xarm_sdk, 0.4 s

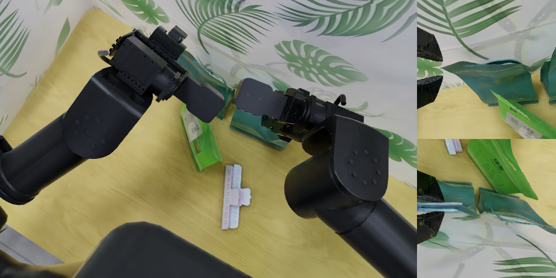R 395 29 214, 18 33 -93, 96 16 24, 13. L 391 257 251, 45 21 -87, -89 20 -41, 23. Camera 163 31 987, 15 9 -98, 52 -85 0
right.set_servo_cartesian([394.6, 29.1, 214.0, 165.2, -16.5, 104.1])
right.set_gripper_position(113)
left.set_servo_cartesian([391.4, 257.1, 251.1, -154.8, 15.9, -95.1])
left.set_gripper_position(205)

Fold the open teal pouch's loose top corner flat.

right.set_servo_cartesian([384.6, 27.4, 206.4, 162.7, -16.0, 104.4])
right.set_gripper_position(0)
left.set_servo_cartesian([391.3, 257.0, 251.0, -154.8, 15.9, -95.1])
left.set_gripper_position(214)
